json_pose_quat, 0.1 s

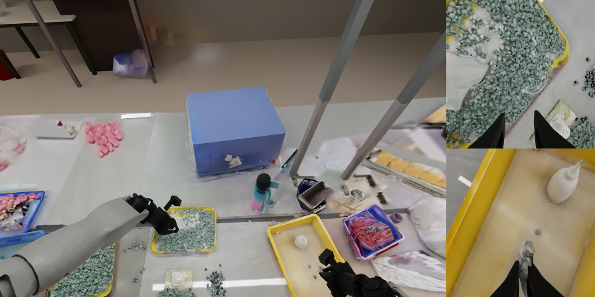R 315 -268 134, 41 30 -86, 61 -79 1, 7. L 483 270 121, -2 -44 -90, -67 -66 34, 27. Base. Camera 160 62 995, 64 1 -76, -1 -100 -2
{"right": {"position": [0.315, -0.268, 0.134], "rotation": [0.079, -0.913, -0.313, -0.249], "gripper": 0.007}, "left": {"position": [0.483, 0.270, 0.121], "rotation": [0.214, 0.908, -0.353, 0.071], "gripper": 0.027}, "base": [0.000, 0.000, 0.000]}

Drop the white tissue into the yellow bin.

{"right": {"position": [0.294, -0.299, 0.097], "rotation": [0.078, -0.915, -0.310, -0.247], "gripper": 0.004}, "left": {"position": [0.481, 0.285, 0.114], "rotation": [0.170, 0.884, -0.431, 0.060], "gripper": 0.028}}
